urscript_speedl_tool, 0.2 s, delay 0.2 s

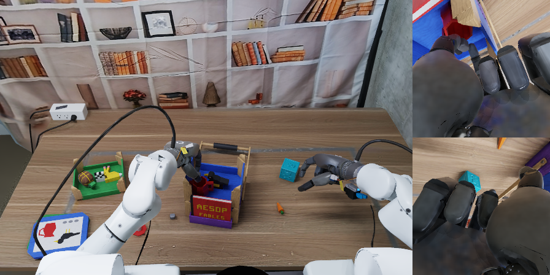R 280 804 661, -41 91 -1, -29 -14 -95, 50, tips -66 -134 233, -64 -196 232, -28 -136 138, -7 -141 132, 7 -152 120. L -35 791 682, 12 99 2, -15 0 99, 16, tips -60 154 218, -62 180 219, -32 148 126, -15 158 120, 5 162 111. Camera 963, -1 68 73, 100 1 0

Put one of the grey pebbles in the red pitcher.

speedl(in_tool([0.122, -0.036, -0.020, 0.14, 0.04, 0.10]), a=5) # right
rq_move(116) # right
set_thumb([0.000, 0.000, 0.000]) # right
set_index([0.000, 0.000, 0.000]) # right
set_middle([0.000, 0.000, 0.000]) # right
set_ring([0.000, 0.000, 0.000]) # right
set_little([0.000, 0.000, 0.000]) # right
speedl(in_tool([0.000, 0.003, -0.006, -0.01, 0.00, 0.00]), a=5) # left
rq_move(220) # left
set_thumb([0.000, 0.000, 0.000]) # left
set_index([0.000, 0.000, 0.000]) # left
set_middle([0.000, 0.000, 0.000]) # left
set_ring([0.000, 0.000, 0.000]) # left
set_little([0.000, 0.000, 0.000]) # left
